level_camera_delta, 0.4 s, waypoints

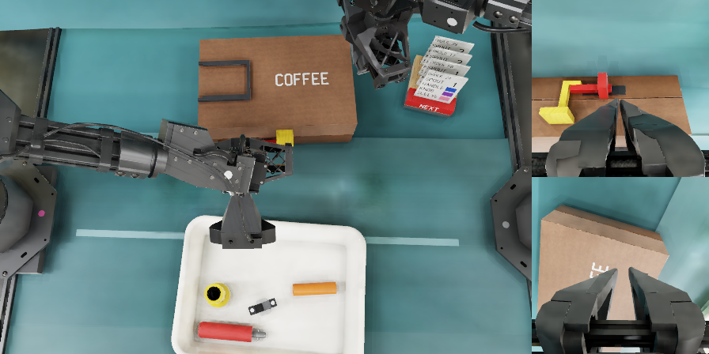R 133 630 377, -1 100 2, 31 2 -95, 10. L -49 722 263, -1 90 43, -100 0 -1, 0. Camera 792, -2 95 30, 100 2 0

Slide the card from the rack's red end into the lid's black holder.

R617471518500547502499 L496494498500499500500
